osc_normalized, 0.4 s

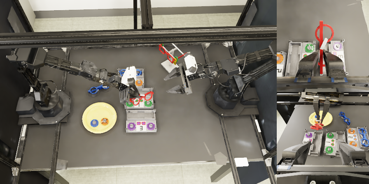R -20 -130 228, -6 91 -42, 100 6 -1, 62. L -43 6 175, -7 -73 -68, -100 5 5, 6. Camera -628 38 1175, 52 -3 -86, -5 -100 0

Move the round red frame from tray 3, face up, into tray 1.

[0.022, 0.153, -0.023, 0.348, 0.005, -0.027, -0.99, 0.057, 0.030, 0.138, -0.441, 0.023, 0.030, 1.00]
